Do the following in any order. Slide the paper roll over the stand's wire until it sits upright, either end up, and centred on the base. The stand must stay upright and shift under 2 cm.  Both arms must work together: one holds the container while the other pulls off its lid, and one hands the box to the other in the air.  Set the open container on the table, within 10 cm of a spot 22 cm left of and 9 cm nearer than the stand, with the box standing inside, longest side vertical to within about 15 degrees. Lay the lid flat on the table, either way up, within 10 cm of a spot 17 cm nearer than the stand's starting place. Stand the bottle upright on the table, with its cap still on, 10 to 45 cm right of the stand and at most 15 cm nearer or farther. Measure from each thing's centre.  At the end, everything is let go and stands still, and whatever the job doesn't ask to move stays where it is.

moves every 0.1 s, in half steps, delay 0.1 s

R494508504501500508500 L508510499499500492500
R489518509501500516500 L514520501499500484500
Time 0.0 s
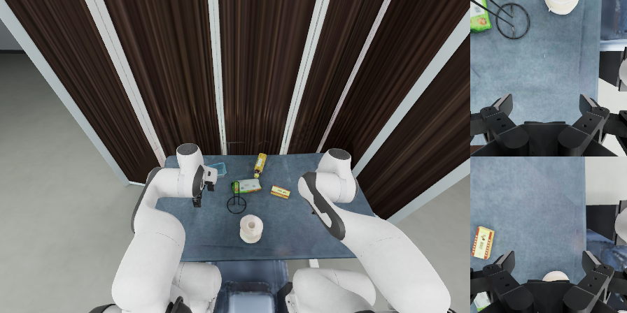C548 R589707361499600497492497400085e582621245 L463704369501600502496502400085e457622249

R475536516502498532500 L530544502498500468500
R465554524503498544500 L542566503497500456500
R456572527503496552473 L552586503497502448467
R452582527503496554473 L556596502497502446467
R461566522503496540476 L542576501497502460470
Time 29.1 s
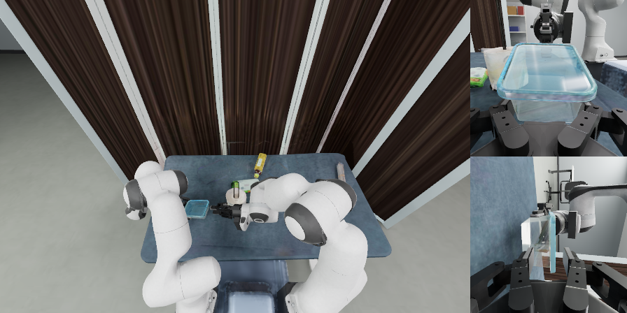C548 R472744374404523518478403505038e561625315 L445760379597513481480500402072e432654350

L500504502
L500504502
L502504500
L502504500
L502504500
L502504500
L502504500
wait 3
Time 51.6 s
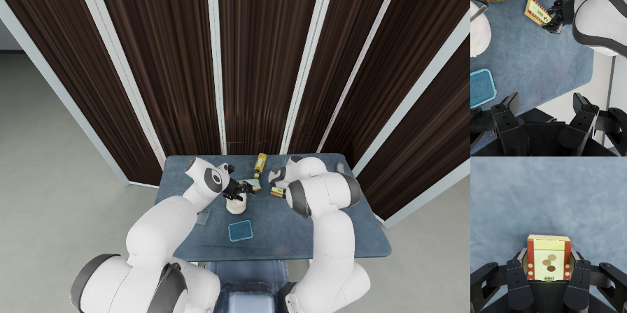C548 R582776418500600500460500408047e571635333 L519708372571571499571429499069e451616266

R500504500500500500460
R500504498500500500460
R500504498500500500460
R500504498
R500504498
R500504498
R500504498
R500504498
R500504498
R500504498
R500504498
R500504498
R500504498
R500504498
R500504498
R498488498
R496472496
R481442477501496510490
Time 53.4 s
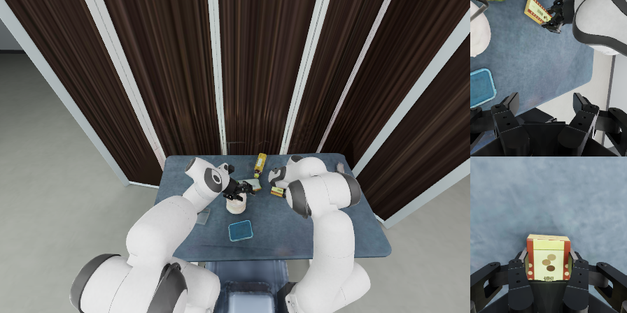C548 R582776418500600500461500408045e571635332 L519708372571571499571429499069e451616266

R463412456503492518490
R441394426504486532490
R425384396506482540490
R444408405504486532490
R441412393504484534490
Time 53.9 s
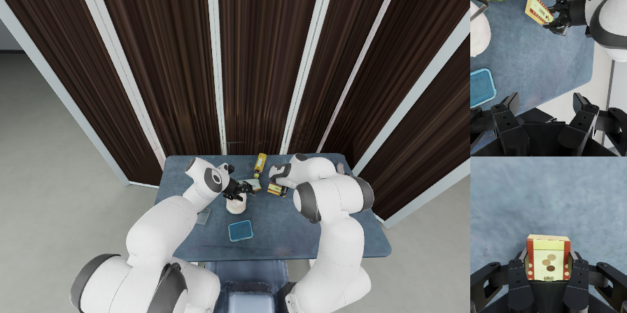C548 R576767416489599503466499406045e574629326 L519708372571571499571429499069e451616266

R435414388504482536490
R424408379507480542490
R418400373509478544490
R441420397506484532490
R441418395506484534490
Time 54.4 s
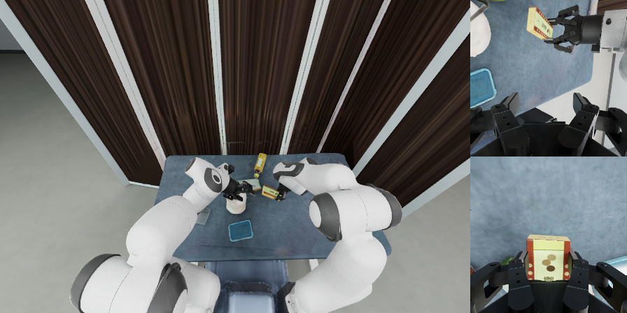C548 R563754402466594505476496403045e579620310 L519708372571571499571429499069e451616266

R437418390506482536490
R426412380509480542490
R420406373509478546490
R418402369511478545490
R416400369511476547490
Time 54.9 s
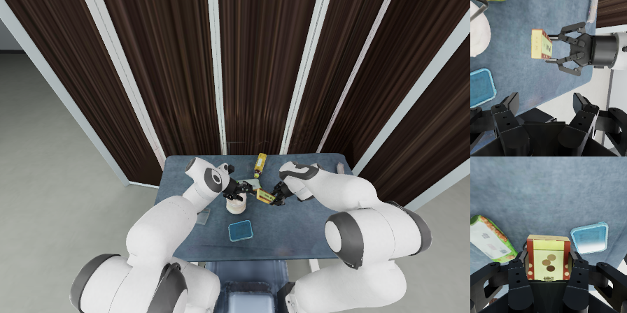C548 R549740386443582504489497401045e583615292 L519708372571571499571429499069e451616266

R439426396508484534490
R463450424505490522490
R483474447503494510490
R489486459498496506490
R490492465498496506490
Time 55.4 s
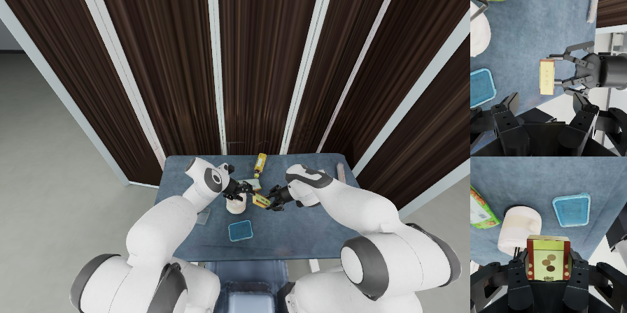C548 R541730376431572503496501400045e587614279 L519708372571571499571429499069e451616266

R490492467498496506490
R492492472
R497492480
R499492490
R500496496
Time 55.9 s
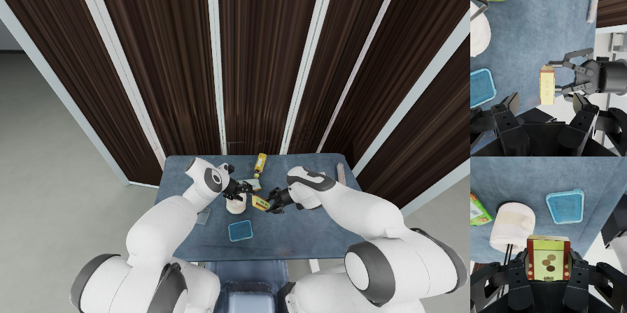C548 R540729372429570501498500400045e588614276 L519708372571571499571429499069e451616266

hold
hold
R500504504
R502504504
R502504504 L512512499500500500489
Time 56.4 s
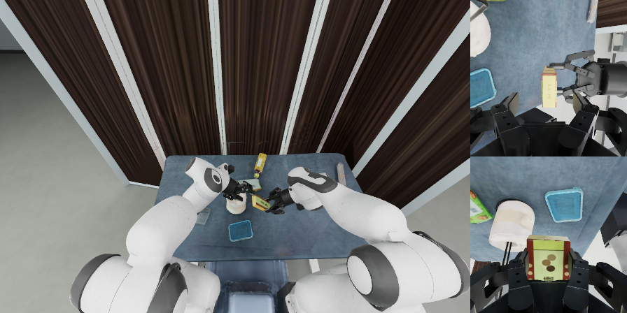C548 R540728371429570502498501400045e589614274 L519708372571571499571429499069e451616266

R502504504 L526524498500500500489
R502504504 L534534498500500500485
R502504504 L540542499500500500493
R502504504 L538542504502498500494
R502504504 L530536506
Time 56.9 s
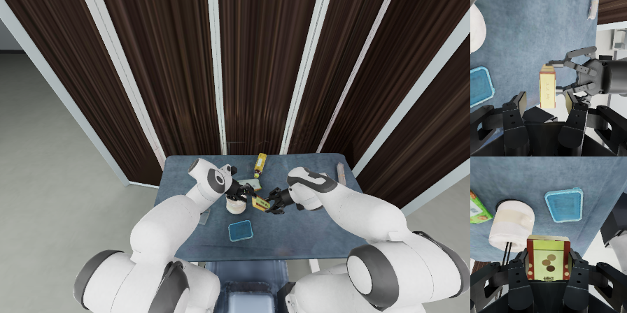C548 R540729371429570502498500400045e589614275 L522711371570571497571430498051e452616268

R500502504 L526532506
R500500504 L522528507
R500500504 L522526507
L522528507
L524528504
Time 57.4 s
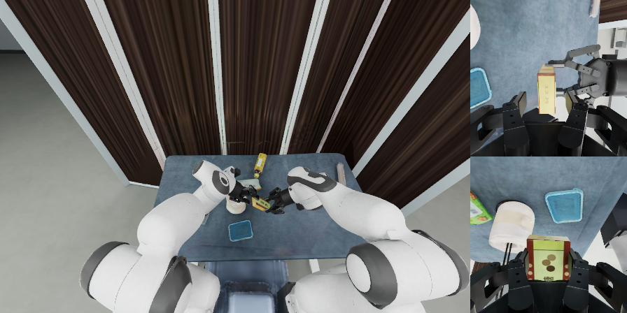C548 R540729371429570502498500400045e588614275 L525714371570571497571430497051e453615271

L522528505
L518524505
L514520505
L510516507502494500460
L508514507502494500460
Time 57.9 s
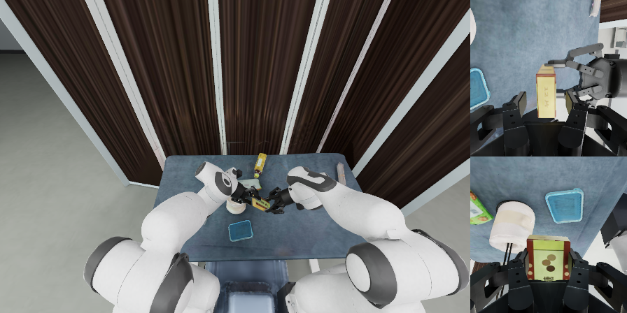C548 R540729371429570502498500400045e588614275 L527716371570571497571430497049e454614273

L508514503502496500460
L504510500502498500461
L502506500500500500470
L500502500500500500479
L498502500500500500482
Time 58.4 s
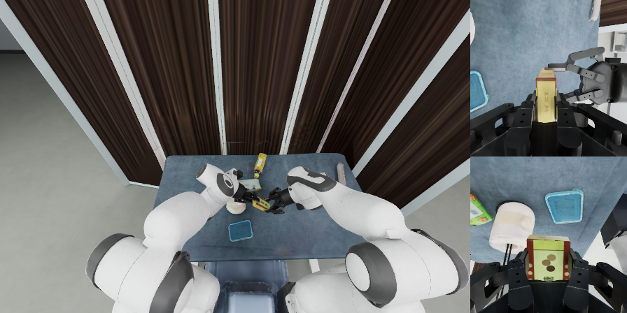C548 R540729371429570501498500400045e588614276 L529718371571571499571429498018e454614274

L498502500500500500482
L498502500500500500482
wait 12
R500496500500500500540
R500496500500500500540
R500496500500500500540
R502498500498500500532
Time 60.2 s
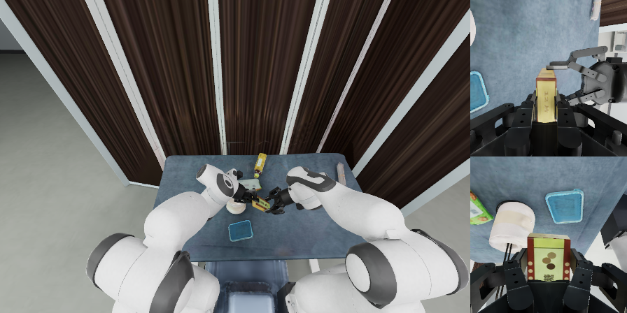C548 R540729372429571502498501400057e588614275 L528719371570571499571430498018e454614274

R504504498498502500524 L502490502
R504508498496502500515 L502486504
R504508498496502500507 L502486504
R504508498 L504486504
R504508498 L504486502
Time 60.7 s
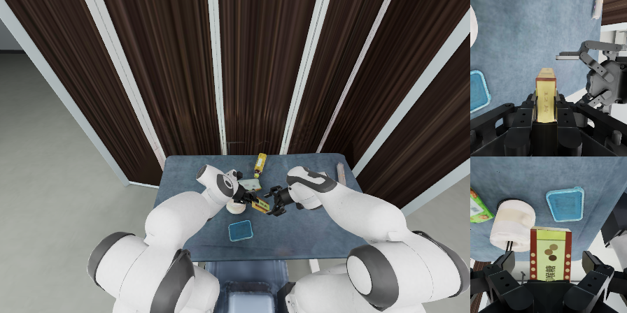C548 R540728372429570502498501400085e588614275 L528719371570571498571430498017e455614275

R504508500 L504490502
R504508500 L502492500
R502504500 L502496498
hold
hold
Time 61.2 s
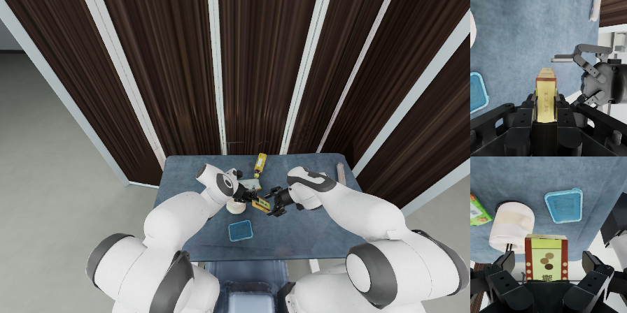C548 R540729371429570501497499400085e588614275 L528718372571571499571429498017e454614274

L502502496
L502502496
R514486501 L502502496
R526474500
R537466516507492492500
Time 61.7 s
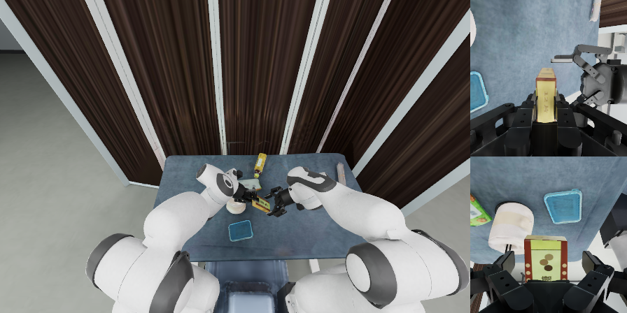C548 R540729371429571501498499400085e588614275 L528718372571571499571429498017e454614274

R542460531513486485500
R523478549519478477500 L484502499498500502490
R504498560520472473500 L468502498498498502490
R490520567522466469500 L454506501493484510490
R483538575526464464500 L442508502487472519490
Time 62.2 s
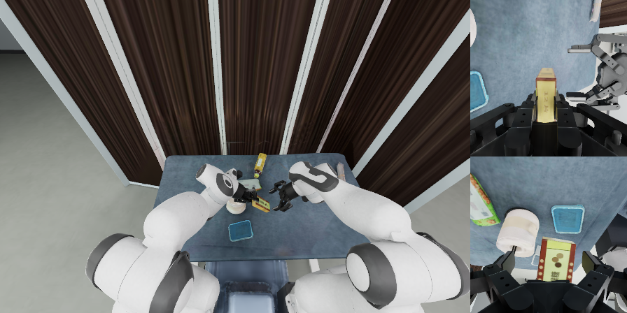C548 R547725376438578499510507401085e588614276 L528718372570571500571430500017e454614273

R479548585526462464500 L434508502486462525490
R478552590528462464500 L430508502486456531490
R480550599528462464500 L426510503486454533490
R483548605528462464500 L420510503486454533490
R483534583520472475500 L436508502492466525490
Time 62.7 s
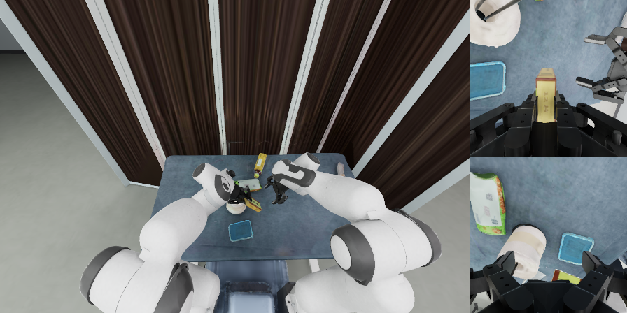C548 R546732389457590500535516408085e583614288 L518719373560580505577441525017e455615267

R483532585521474477500 L436508504492468525490
R486532591521472477500 L434510504492466525490
R487528583519476481500 L442512506494470524490
R484528591521474479500 L438512506492470525490
R482532599521472479500 L436512506492468525490
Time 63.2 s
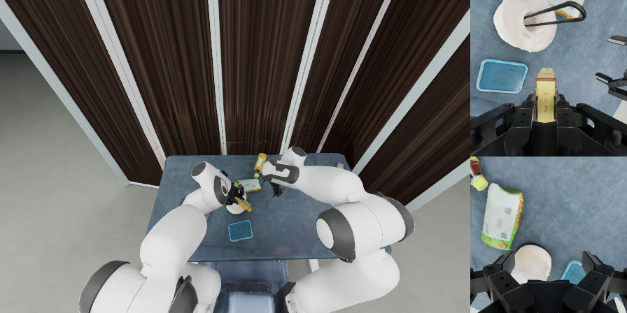C548 R547737401471596503551518416085e579616299 L509720373549587509576453544017e457617262

R482528593521474479500 L438512504491470523490
R480530599521474479500 L434512504490470525490
R480532603523472479500 L430514502488470525490
R480530599521474479500 L432514502487472523490
R478530604521474479500 L430514504487470523490
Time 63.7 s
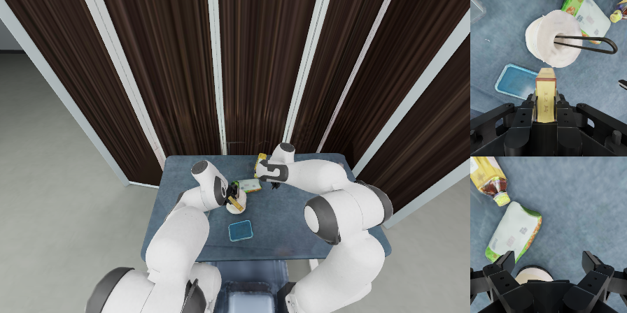C548 R547742415484598509566517427085e575620311 L500721375536593511571465561017e461617260

R479532608521474479500 L426514507487470523490
R481530605521476481500 L430514506487472523490
R481530609521476481500 L426516509487472523490
R481532611523476479500 L425518513485470523490
R479530612523474479500 L425518515485470523490
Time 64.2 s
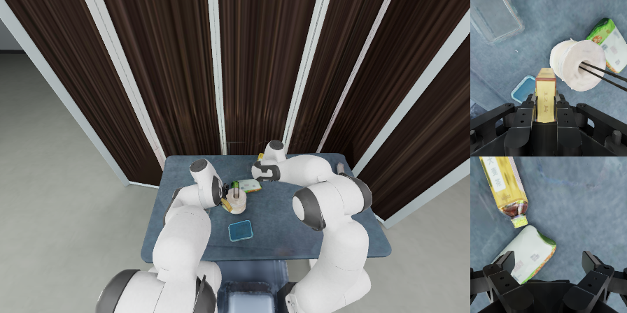C548 R548748432497598518580513441085e570628323 L487725375522597509560479577017e466618260

R477532614523474479500 L423522519485472521490
R475532616521474479500 L423526521483472521490
R473532618521474479500 L421530523483472521490
R474522592517480487500 L443524520487480515490
R474522594519480487500 L445524519487480515490
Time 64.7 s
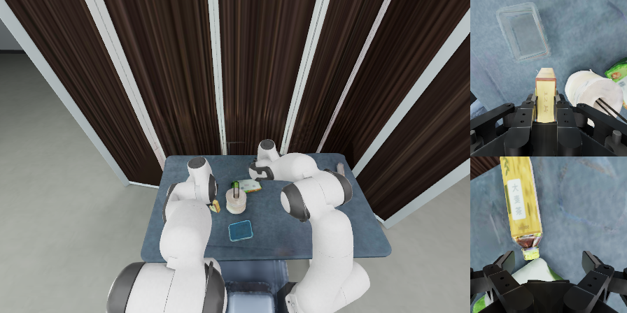C548 R548754449508596527589505455085e565637333 L473729377509600505545492589017e471617265

R474522596519478485500 L441524520487480515490
R476520600519478483500 L437524522487478517490
R474520592517480485500 L443522522487482515490
R470514568513484491500 L447522521487484513490
R471506546512488497500 L453522519489486513490
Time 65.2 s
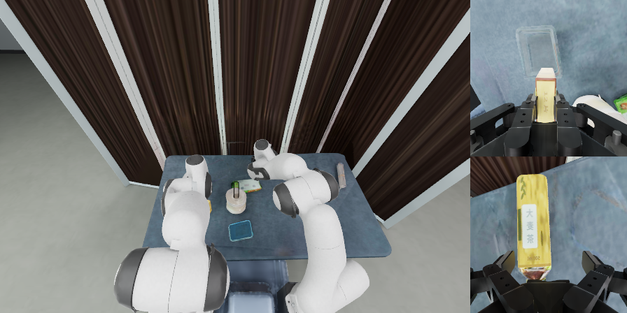C548 R549758461514593534593499463085e562646340 L464732378501600500534500594017e472616272

R472498530510492499500 L459520519489486511490
R475492522508494501500 L465516516491488509490
R475490516508494501500 L469514516493492508490
R475492514506494502500 L473512514493494508490
R479496509506496502500 L475510514493494508490
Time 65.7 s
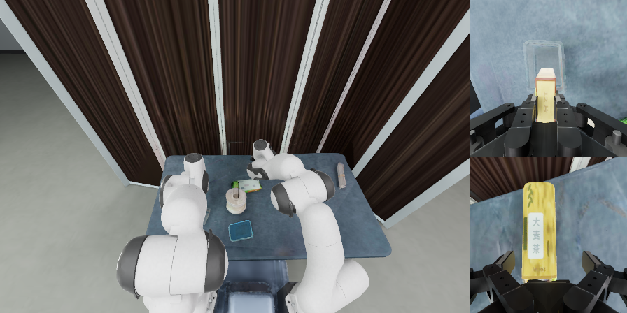C548 R547759466515591538594499467085e560649343 L456735380496600495524506597017e470615279

R484498507 L477510513492494506490
R492502504 L475510514492494506490
R500502502 L479508511494496504490
L485506511494500504490
L491504509
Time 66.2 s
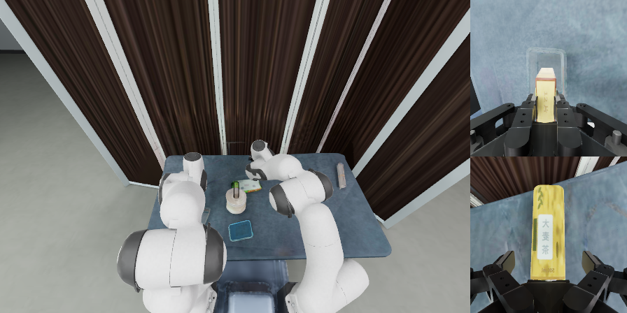C548 R545759467514591540595499469085e559650342 L453736381493600493519508598017e470614282

L493504508
L494504506
L492504506
L494502506
L496502506
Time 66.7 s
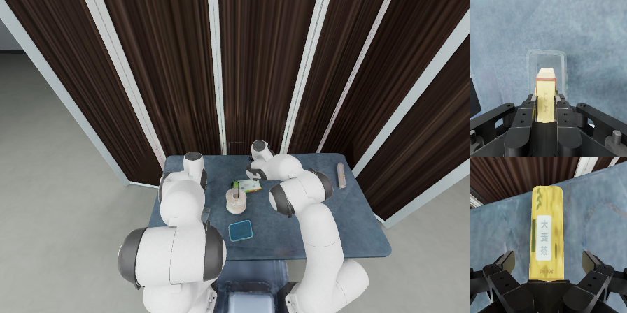C548 R545759467514590540595499469085e559650343 L453737381492599492520510598017e469614284

L498502504
hold
hold
hold
hold
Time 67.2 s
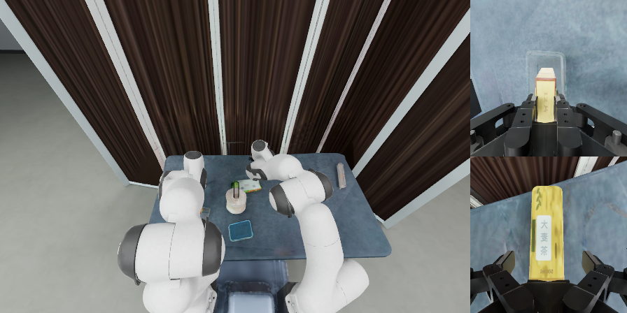C548 R545759467514590540595500468085e559650343 L452737382492599491520511597017e469614286

hold
R500510506 L500512500
R501522512 L500526504
R505542524 L502550508
R508556534 L503566512
R508556538 L503570516
R506554538 L503568514
R504544534 L501560510
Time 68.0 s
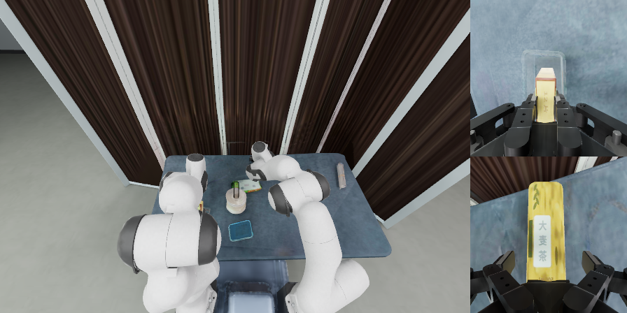C548 R546765470514591539594500467085e559655346 L452744383491599489520512597017e466614292

R502536530 L501550508
R502528526 L501540508
R501522522 L500534506506500500490
R501520520 L500530504506500500490
R501520518 L500528504506500500490
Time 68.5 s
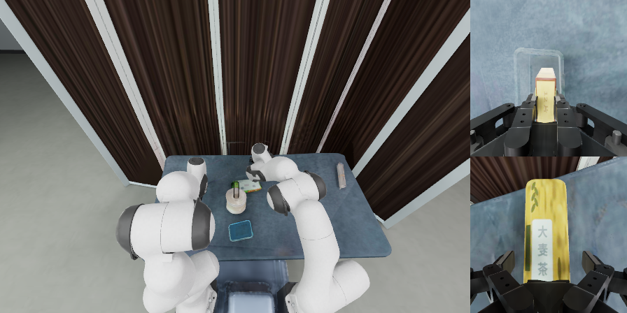C548 R547771473514591540594500467085e559661349 L453751384492599489520513597017e462615299

R501522518 L500528502
R501522516 L500528500
R501516514 L500524500
R501510512 L500518500
R501506510 L500512500
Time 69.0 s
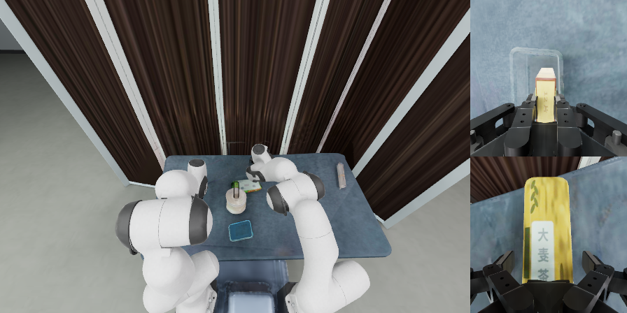C548 R547774474514591540594500467085e559663350 L453754384492599489520513597017e460615301

R501504510 L500510500
R501504508500496500460 L500508500506500500490
R502504504498498500460 L500508500
R502502502498498500460 L500508498
R500502500498500500460 L500506498
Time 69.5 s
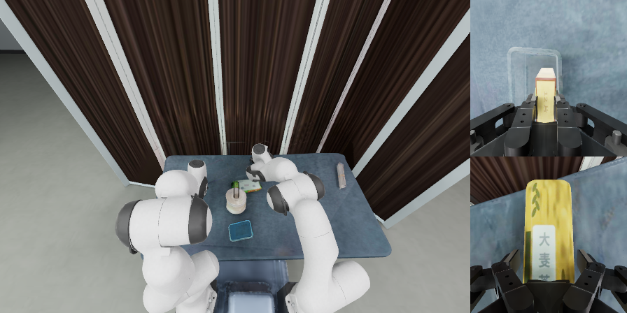C548 R547775476513591540595500468068e560665351 L453755384492599490520511597017e460615302

R500500498500500498460
R500500498500500498460
R500500496500500498460
R500500496500500498460
R500500496500500498460
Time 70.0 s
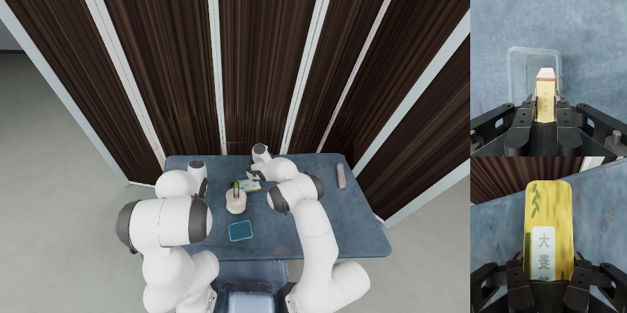C548 R547775476513591540595500468050e560665351 L453755384492599491520511597017e460615302

hold
hold
hold
hold
hold
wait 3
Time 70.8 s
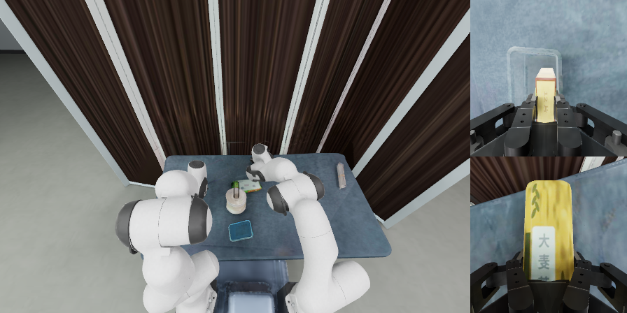C548 R547775476514591540595500468050e560665351 L453755384492599491520511597017e460615302

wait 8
R502480496 L498502498502500500540
R502462496 L498502498502500500540
R505434488492504506490 L498502498500500500540
R511406481489506511490 L500500498500500500534
R513392483487506515490 L500498500500500500525
